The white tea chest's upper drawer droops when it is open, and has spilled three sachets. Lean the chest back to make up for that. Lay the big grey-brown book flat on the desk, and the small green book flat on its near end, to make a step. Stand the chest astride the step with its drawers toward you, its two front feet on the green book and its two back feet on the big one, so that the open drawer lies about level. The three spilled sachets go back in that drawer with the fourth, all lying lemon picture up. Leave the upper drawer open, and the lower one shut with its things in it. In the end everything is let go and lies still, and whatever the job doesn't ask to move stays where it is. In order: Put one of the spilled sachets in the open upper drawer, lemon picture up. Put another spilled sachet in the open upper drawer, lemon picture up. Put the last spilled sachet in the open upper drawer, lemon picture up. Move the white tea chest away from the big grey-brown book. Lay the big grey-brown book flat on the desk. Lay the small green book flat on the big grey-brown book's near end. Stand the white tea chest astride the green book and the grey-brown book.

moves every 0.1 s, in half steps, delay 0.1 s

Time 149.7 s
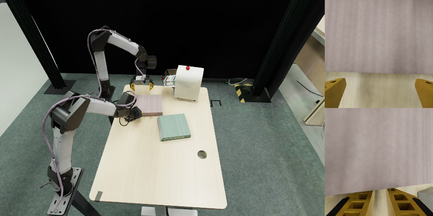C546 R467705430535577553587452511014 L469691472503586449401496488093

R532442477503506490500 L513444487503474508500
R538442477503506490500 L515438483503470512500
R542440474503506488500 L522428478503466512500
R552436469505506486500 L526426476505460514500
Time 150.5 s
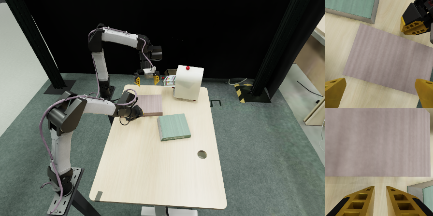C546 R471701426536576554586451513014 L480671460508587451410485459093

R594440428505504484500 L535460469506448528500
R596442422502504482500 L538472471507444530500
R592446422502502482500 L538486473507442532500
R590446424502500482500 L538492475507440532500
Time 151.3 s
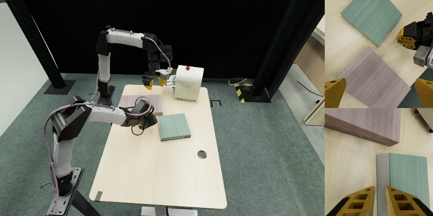C546 R493696409540573556583445513014 L494665443507589455444466425093

R590450426502500480500 L548536478510440525500
R588460424500500482500 L550544480510440525500
R584478425499500484500 L549554482510442525500
R582494425497500486500 L547562482510444523500
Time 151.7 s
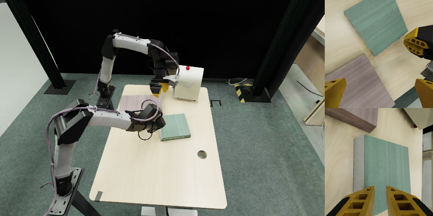C546 R504691401544568559578439512014 L501672435506590457470461413093

R563504436497500490500 L534550495512456517500
R557508439497500490500 L532552499512458517500
R557504443499500488500 L536554501511460513500
R561502443499502486500 L538558499511462511500
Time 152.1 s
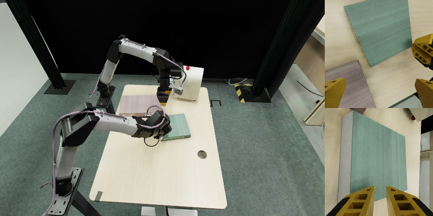C546 R511694396543568560577438514014 L506680429506591459491460409093

R552498447497504488500 L523546508511472511500
R544496452497504490500 L521538512511476509500
R542494456497504490500 L525530514510478505500
R544494454497506490500 L525532514510480503500
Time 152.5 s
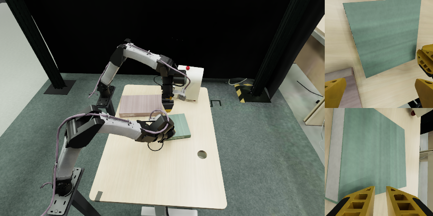C546 R514697393543567561576437515014 L509687426504592461505461408093

R544496452497508490500 L519532514510484503500
R540494452497508490500 L515528517510486503500
R538492455497508490500 L518522519510488501500
R536490457497508492500 L518520521510488499500
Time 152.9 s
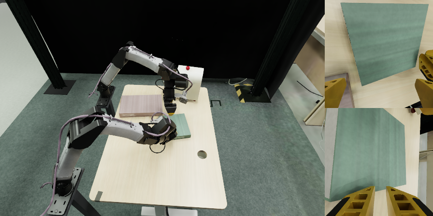C546 R516698392544566561575436515014 L510691424504592461512461409093

R536492457497508492500 L518520521512490499500
R536492455497508492500 L516522521512490501500
R534492455497508492500 L514520521512490501500
R532490457497508492500 L510516525510492501500
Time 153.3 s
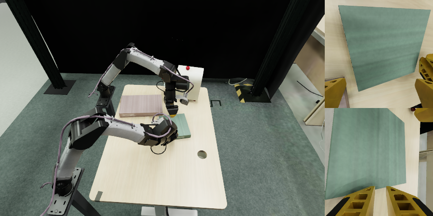C546 R518699391544566561575436515014 L512693422504592462516462409093

R531486461497508492500 L508510527510494499500
R531486463497508492500 L509508529510496497500
R531486463497508492500 L508508527510498497500
R525490468497506494500 L509508529510498497500
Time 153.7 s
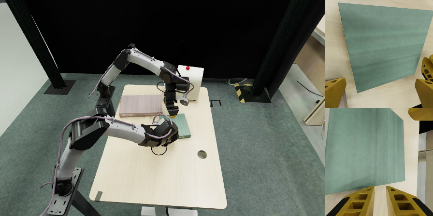C546 R520698388546565560575435514014 L512694422504593462517462409093

R514492479498504496500 L508506525510498497500
R505496492 L504506520508500497500
R502496498 L503504516
L501502512
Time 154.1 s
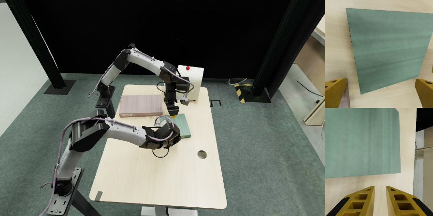C546 R521698386547565559574434514014 L512694424505594466517466408093

R502496498 L499502508
L499502506
L498502504
hold
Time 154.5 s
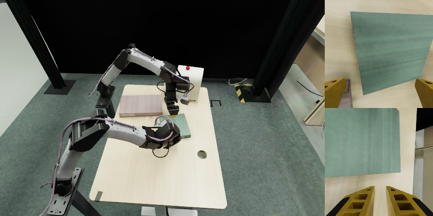C546 R522698386548565559574434514014 L513695425506594467517466407093

hold
hold
hold
hold
hold
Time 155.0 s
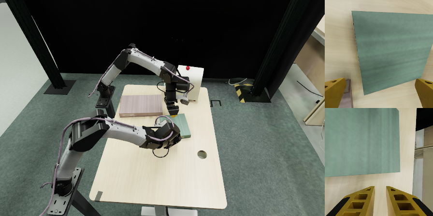C546 R522698386548565559574434514014 L513695425505594467517466407093

hold
R500528498500502498495 L500526498
R502552498500502498495 L502548498
R497578494 L500558498
R483606489495502512500 L498554498
R475598486495502516500 L496540500
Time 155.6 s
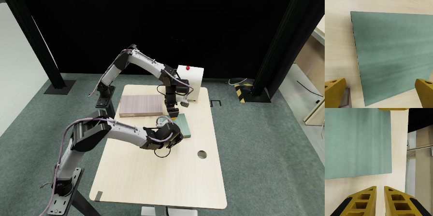C546 R525701387552562560570430512009 L513702425507594466516466408093

R477570488495502514500 L496526500
R481546490497502510500 L500514498
R483540491499502508500 L502510498
R482540504499500508500 L503510484
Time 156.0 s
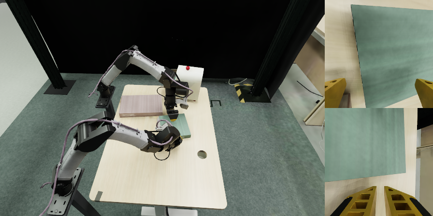C546 R524703386551562559571430512009 L513703425506594467517466407093

R479540514499500508500 L504508474
R478536522497502510500 L507504467
R480532522499502508500 L511494465
R480528526499500508500 L509486461
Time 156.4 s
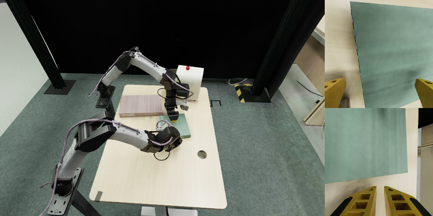C546 R524704387551563558571431512009 L513706424505594467518466408093

R482526526499500508500 L505486461498502498500
R484522523499500506500 L503490466
R486520525499500506500 L503492466
R488516525 L503492466
